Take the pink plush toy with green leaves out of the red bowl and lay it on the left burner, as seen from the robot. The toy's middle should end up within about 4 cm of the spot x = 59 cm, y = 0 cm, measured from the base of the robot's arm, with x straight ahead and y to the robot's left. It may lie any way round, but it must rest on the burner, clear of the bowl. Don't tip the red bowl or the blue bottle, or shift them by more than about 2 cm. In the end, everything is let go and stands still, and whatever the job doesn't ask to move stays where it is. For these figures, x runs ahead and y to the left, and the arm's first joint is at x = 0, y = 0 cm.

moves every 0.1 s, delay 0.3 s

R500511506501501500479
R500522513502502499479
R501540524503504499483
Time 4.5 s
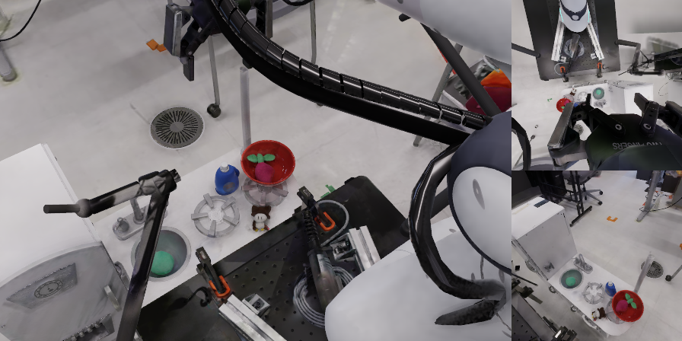C556 R485637379494596472413481454088e554570298

R502554532504504498494
R504567540504504497500
R504574544504504497500
R505577547503503497500
R505578548503503497500
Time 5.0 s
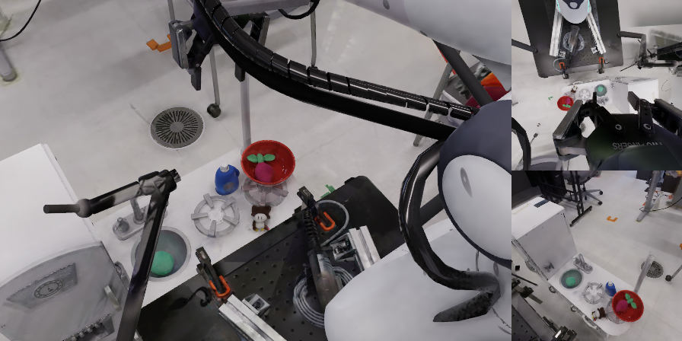C556 R484650386493597476411483457068e551569302

R505577549504502497500
R504576549504502497500
R504576549504502497500
R504576549504502497500
R505577550504502497500
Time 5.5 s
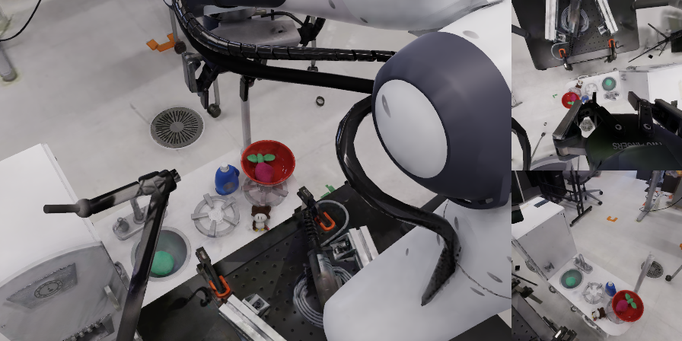C556 R484679402493598481408486463068e543570316

R505577551504501497500
R506576552503501497500
R506577553503502497500
R507578554503502498500
R508579553504502498500
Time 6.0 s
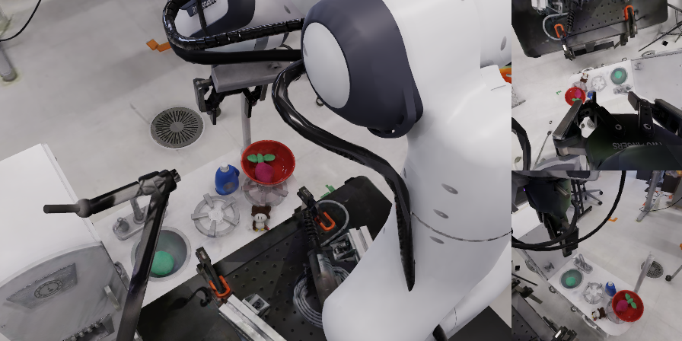C556 R486708417495599486406491467068e532577336

R509580552504502498500
R509580551504503499500
R510580551504503499500
R512581551504503499500
R514581550504503499500
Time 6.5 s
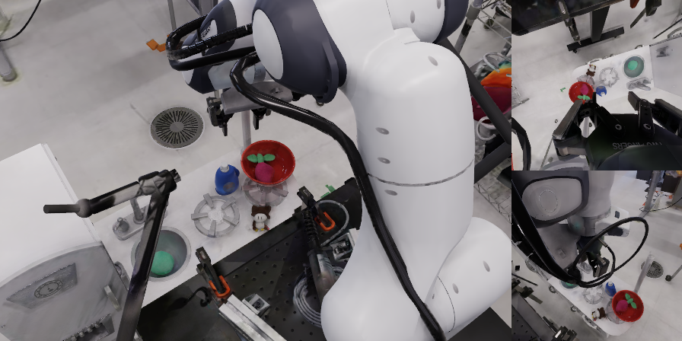C556 R489733431498600491405495470068e523590354

R515582550504503500500
R517583549504503500500
R518583549504502500500
R517578546504502500500
R516572544504502500500
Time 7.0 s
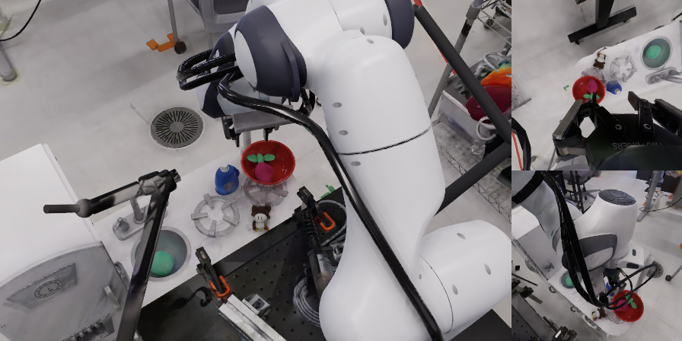C556 R496762445500600495403498475068e519612371

R512559539503501500500
R508548534
R504534528
R502524523
R500514517
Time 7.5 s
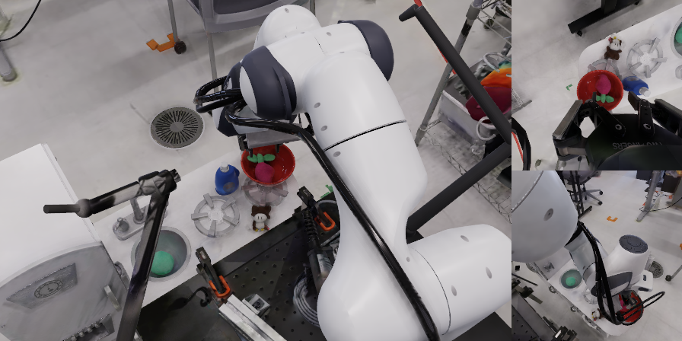C556 R504789457501600498402501479068e519637381

R500507513
R500503509
R500501507
R501501505
R501501502
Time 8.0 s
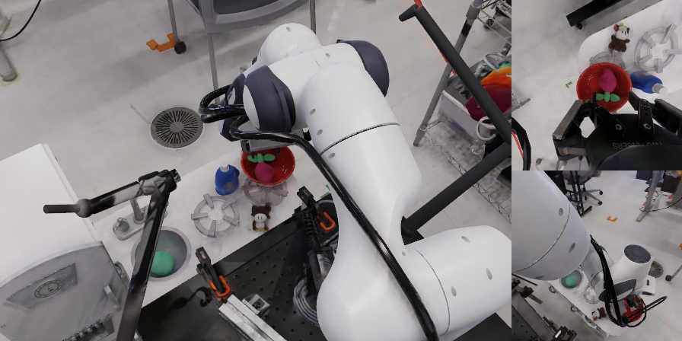C556 R504795461501600500402501479068e520646382

R501502500
hold
hold
hold
hold
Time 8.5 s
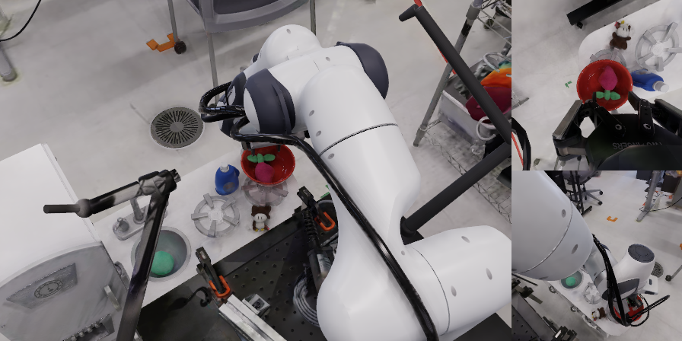C556 R504795463500600499402500478068e520647383

hold
R500507499
R499516499
R499530498
R499541498501500500500
R498548499
R498552502
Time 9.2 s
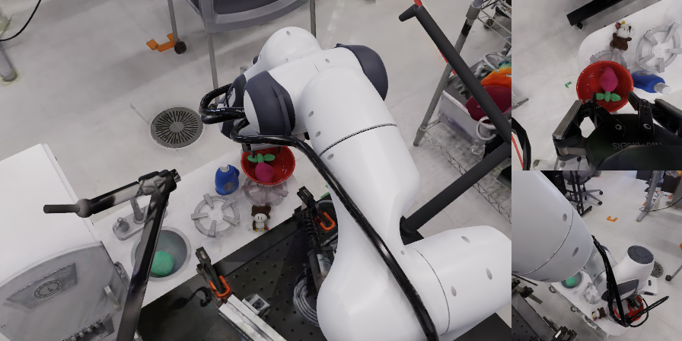C556 R504798462501600499402500478068e520651382

R497545505
R497537508503501501500
R497526509503501501500
R497518509503501501500
R497510509
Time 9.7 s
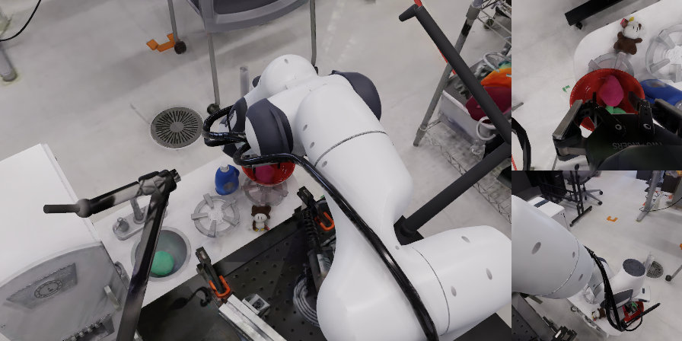C556 R505813459501600498403501477068e521663382

R498505507
R498503506
R499501504
R499501503
R500501502
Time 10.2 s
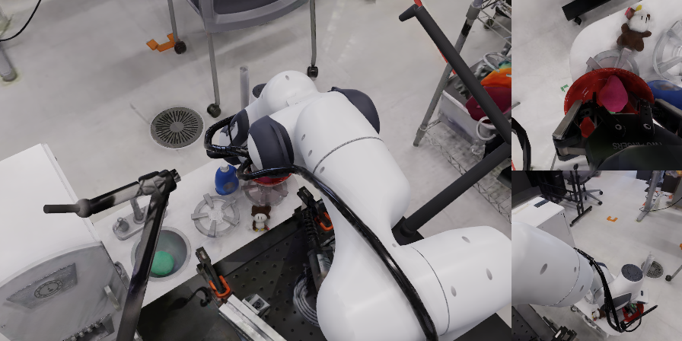C556 R504818461501600499403501476068e521670380

R500501502
hold
hold
hold
hold
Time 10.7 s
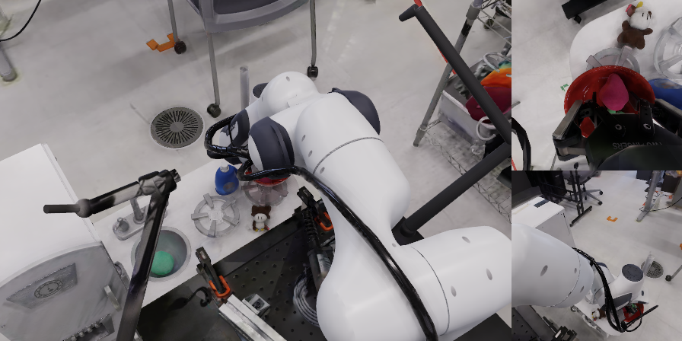C556 R504819461500600500403500477068e522671380

hold
hold
hold
hold
hold
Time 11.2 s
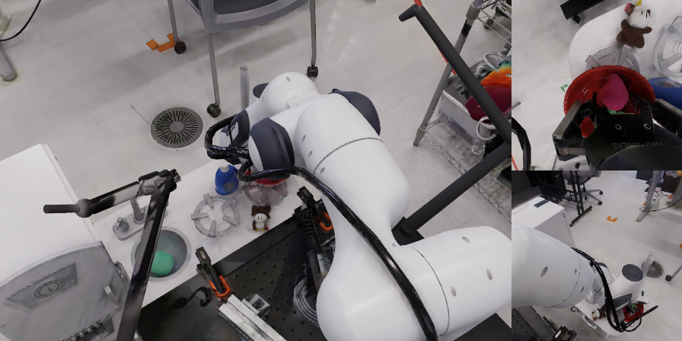C556 R504819462500600500402500478068e522671380

R501500500500500500460
R500500500500500500460
R500500500500500500460
R500500500500500500460
R500500500500500500460
R500500500500500500460
R500500500500500500460
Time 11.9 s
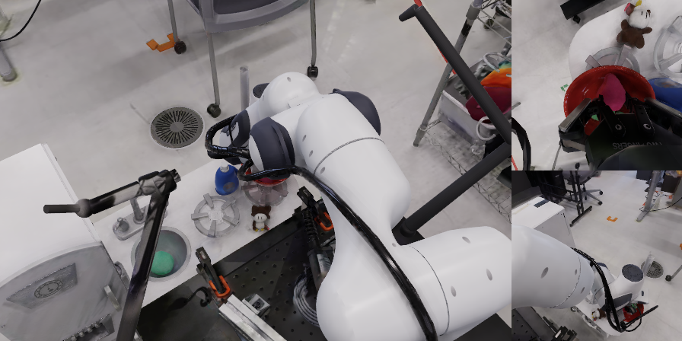C556 R504819462500600500402500478042e522671380

R500500500500500500460
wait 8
R500492500
R500485500
R500469500
R500454498
R501439494
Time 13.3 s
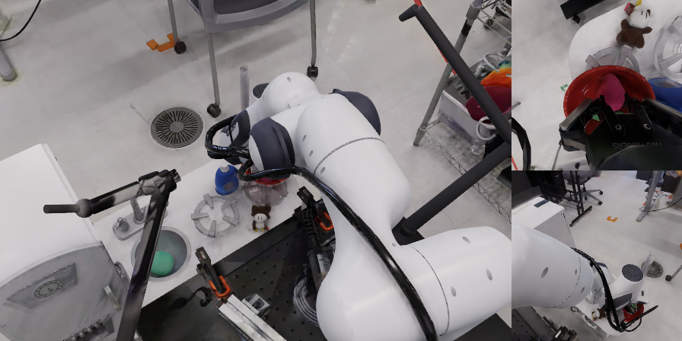C556 R504819462500600500402500478040e522670381

R501429490
R494428478497501499490
R487432466497503499490
R475450450497505499490
R467467439497507499490
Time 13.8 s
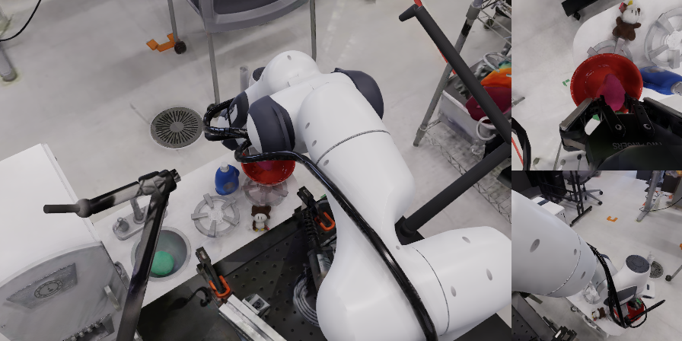C556 R503802467499600503402500479040e520657382

R462482433497508499490
R462490433497508499490
R464492437498508499490
R466492441499509499490
R467492444499509499490
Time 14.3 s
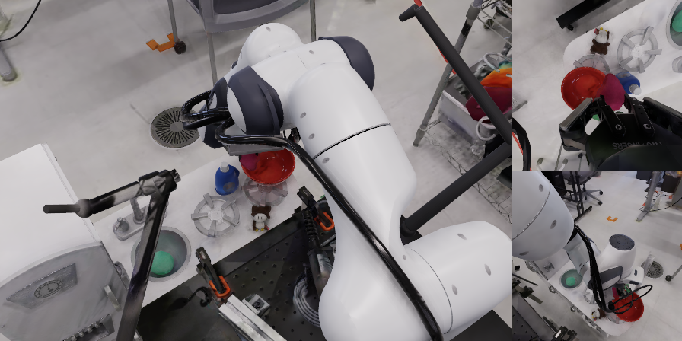C556 R490793454499600501401500484040e513642379

R467492445499509499490
R472504451499509499490
R477516457499510499490
R490533472500510499490
R501549485500509499490
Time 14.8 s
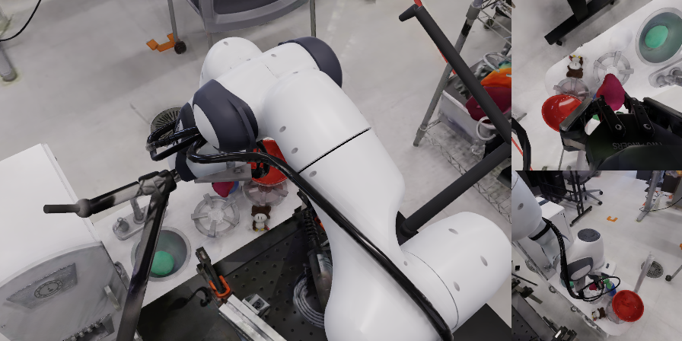C556 R473795434500600500400500493040e502639372

R508555497500507500490
R509556505501505500490
R506548508501504501490
R503539509501503501490
R500529508
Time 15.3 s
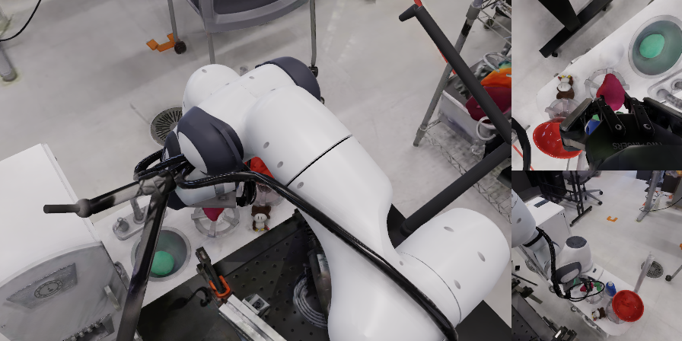C556 R469807424501600498400501501040e496647369

R499521507
R498514505
R499509504
R500505502
R501503501
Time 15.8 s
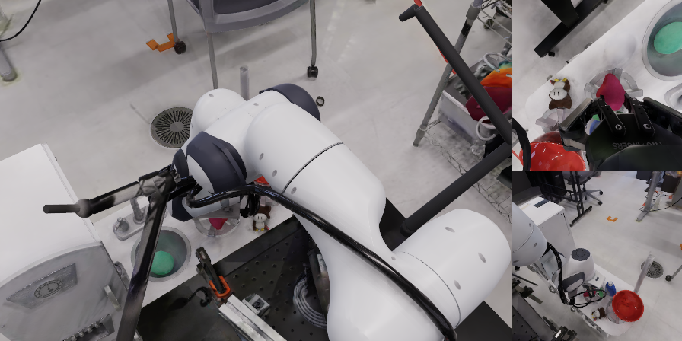C556 R471820426501600499400501503040e497660370

R502502500
R502501500
R503501499
R503501499
R503501499
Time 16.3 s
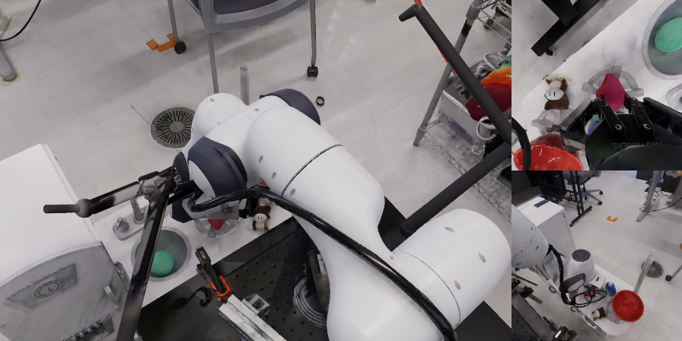C556 R470822427500600500400500503040e498663369

R503501499
R502501499
R502501499
R502501499
R502501499
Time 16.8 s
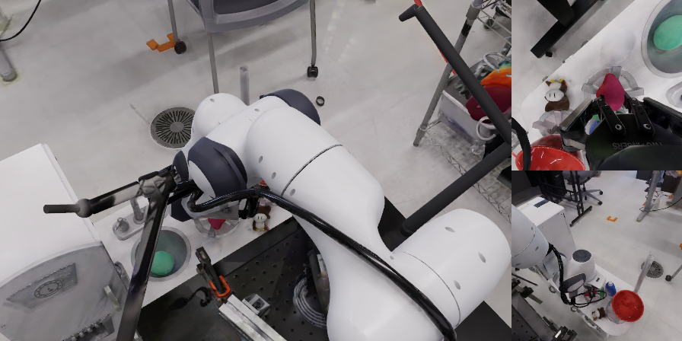C556 R470822427500600500400500506040e498663369

R502501499
hold
hold
hold
hold
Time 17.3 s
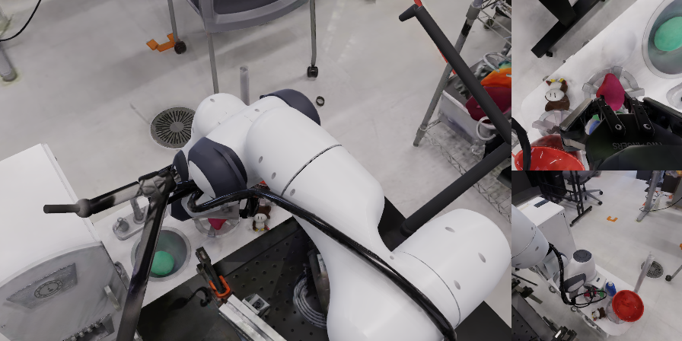C556 R470822427500600499400500504040e498663369

R501500499500500500539
R501499499500500500539
R501499499500500500539
R500497500501500500530
R497493502501500500520
R496490502501500501511
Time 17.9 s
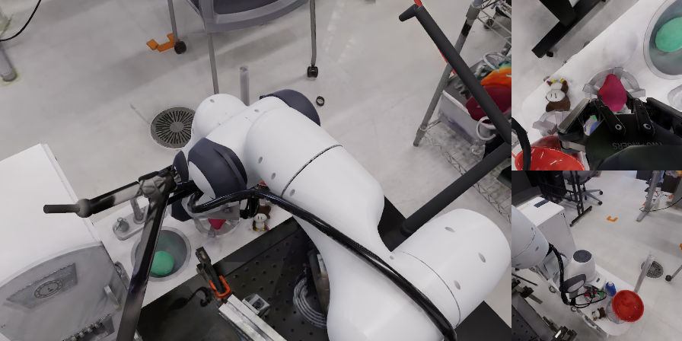C556 R471822427500600499400500504053e498663369

R496478502
R496465502
R496445502
R497428500
R498416497
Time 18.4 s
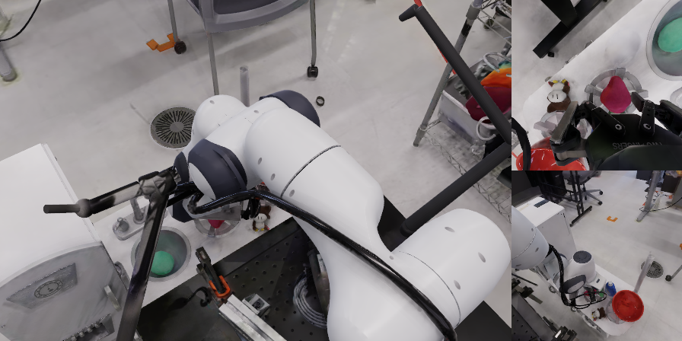C556 R471822427501600499400501504078e497660369

R500411493
R502430489
R504452485
R505473484
R506485486
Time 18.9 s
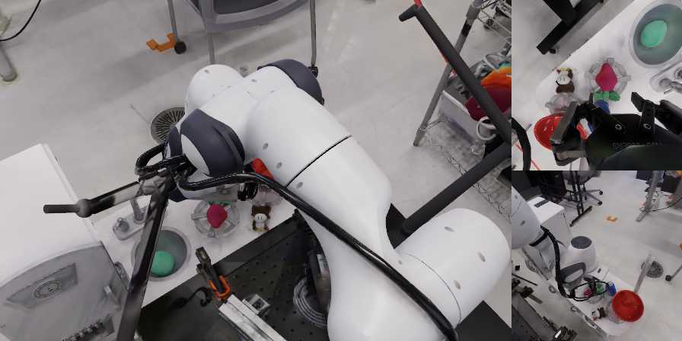C556 R469802431499600501400499504078e497646369

R504490489
R502490492
R499489496
R498490498
R498493500
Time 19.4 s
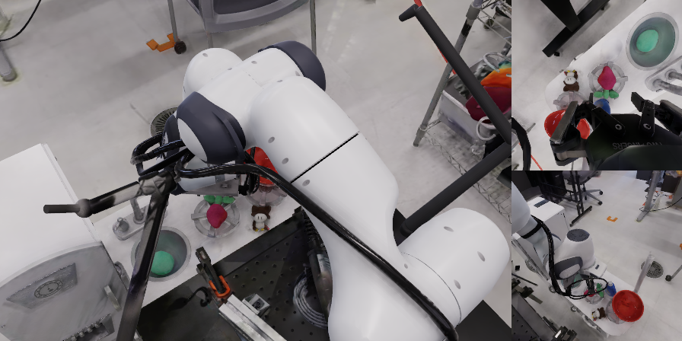C556 R471796427500600499400501505078e497637368

R499497500
hold
R499503500
R499503501
R498503501
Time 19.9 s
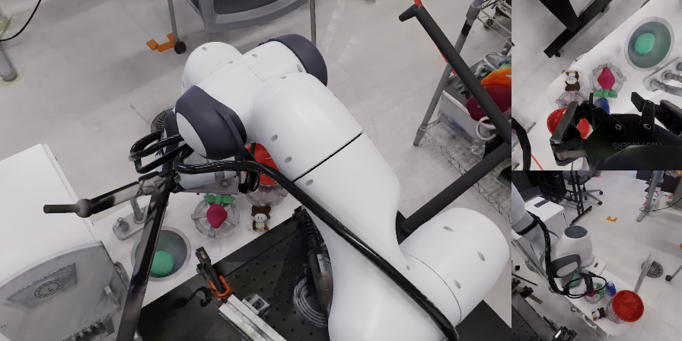C556 R471792427500600499400500504078e497634368

R498503501
R498503501
R499503502
R499503502
R500503502
R500503502
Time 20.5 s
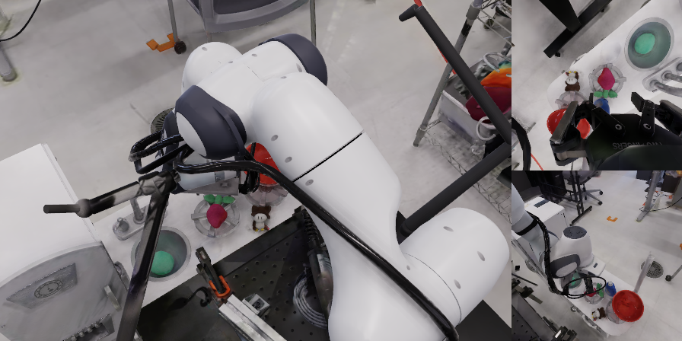C556 R471793426500600499400500504078e497634368

R500503502
R499502502
R499502502
R498501502
R499501502
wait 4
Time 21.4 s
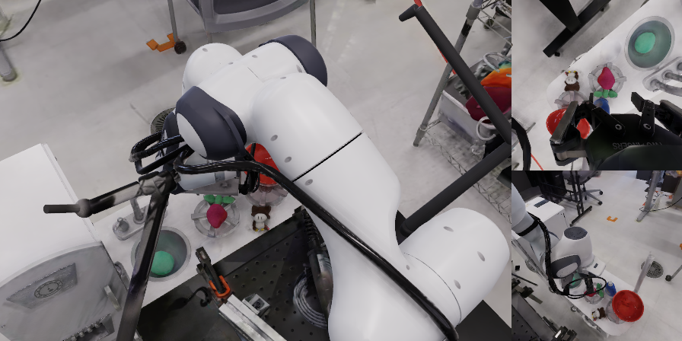C556 R470793427500600500400500504078e497634368

hold
hold
hold
hold
hold
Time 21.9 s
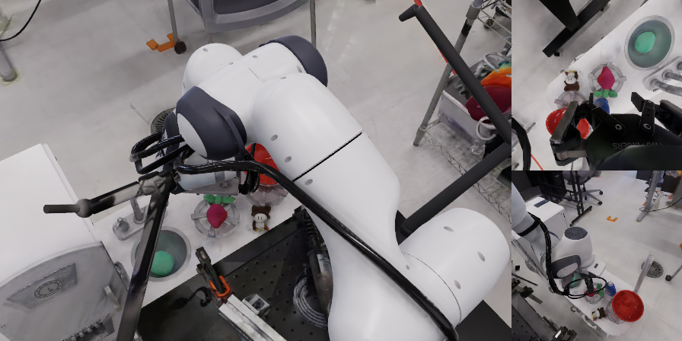C556 R470793427500600500400500504078e497635368

hold
hold
hold
hold
hold
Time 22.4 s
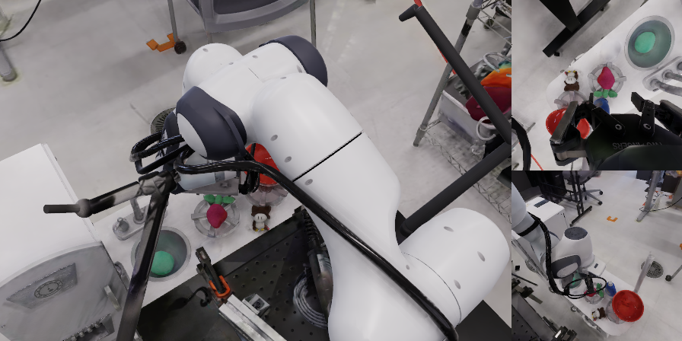C556 R470793427500600500400500504078e497635368

hold
hold
hold
hold
hold
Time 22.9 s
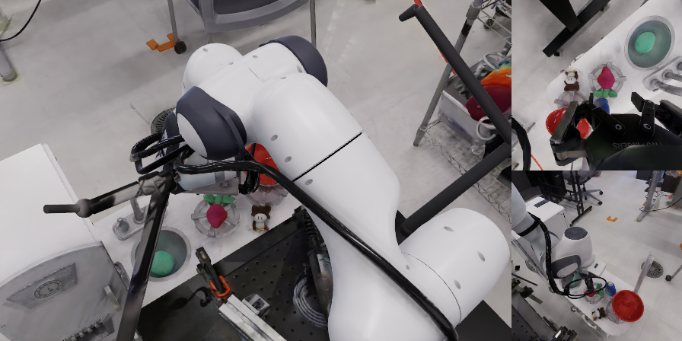C556 R470793427500600500400500504078e497635368

done
